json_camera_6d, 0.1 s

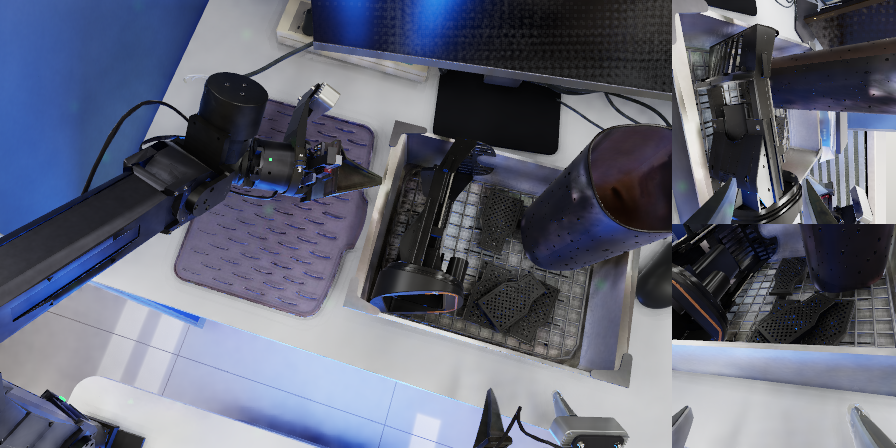R 232 218 646, -7 -76 65, 97 10 22, 88. L 33 -51 641, 92 11 39, 39 -6 -92, 39. Camera 771, -1 -30 -96
{"right": {"position": [0.232, 0.218, 0.646], "rotation": [0.237, -0.645, -0.727, 0.969, 0.103, 0.225], "gripper": 0.088}, "left": {"position": [0.033, -0.051, 0.641], "rotation": [0.081, -0.992, 0.095, 0.395, -0.055, -0.917], "gripper": 0.039}}

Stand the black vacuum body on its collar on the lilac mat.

{"right": {"position": [0.232, 0.218, 0.646], "rotation": [0.237, -0.645, -0.727, 0.969, 0.103, 0.225], "gripper": 0.088}, "left": {"position": [0.054, -0.060, 0.658], "rotation": [0.122, -0.973, 0.195, 0.368, -0.138, -0.919], "gripper": 0.034}}
